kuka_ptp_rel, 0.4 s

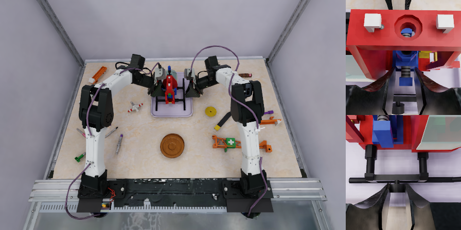R joints 12 139 110 -42 -57 -67, 476 -73 39, -1 86 -51, 100 0 -1, 24. L joints -15 133 107 -37 56 59, 465 47 74, 1 -87 -49, -100 -2 1, 29. Camera -114 -18 855, 49 2 -87, 0 -100 -2

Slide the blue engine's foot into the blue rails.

R: GRIP(0.0)
L: PTP_REL {A1 -0.01, A2 0.00, A3 0.03, A4 0.08, A5 0.03, A6 -0.13}
L: GRIP(30.0)
